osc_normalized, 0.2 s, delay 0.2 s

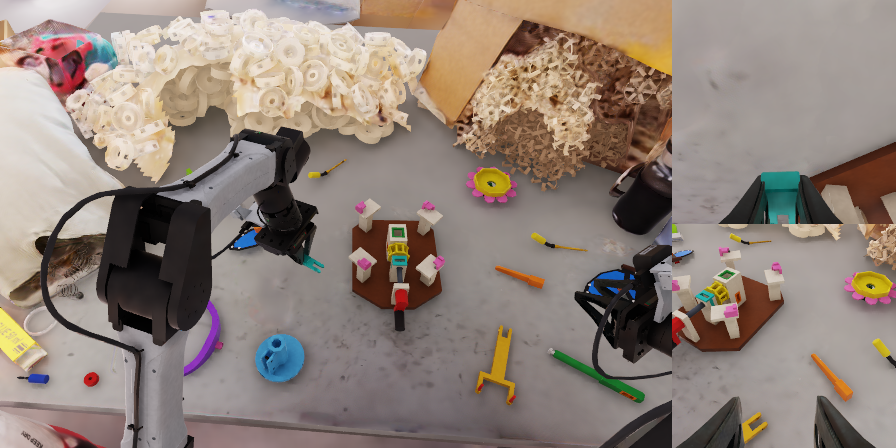R 298 -326 198, 70 59 -41, 64 -77 -1, 37. L 389 114 78, -2 -22 -98, 91 -41 7, 17. Camera -66 -12 752, 62 8 -78, 13 -99 0

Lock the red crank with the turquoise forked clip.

[0.000, 0.000, 0.000, 0.000, 0.000, 0.000, 0.23, 0.039, -0.060, 0.075, 0.094, -0.130, -0.141, 1.00]
